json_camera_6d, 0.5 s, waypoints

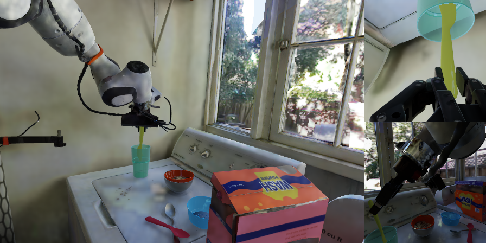R -182 33 942, -11 62 78, -99 -6 -9, 20. Camera 422, 7 -98 -16
{"arm": {"position": [-0.182, 0.033, 0.942], "rotation": [0.007, 0.785, -0.619, -0.994, -0.061, -0.088], "gripper": 0.020}}

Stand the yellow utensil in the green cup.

{"arm": {"position": [-0.185, 0.090, 0.948], "rotation": [0.010, 0.791, -0.612, -0.995, -0.052, -0.084], "gripper": 0.000}}
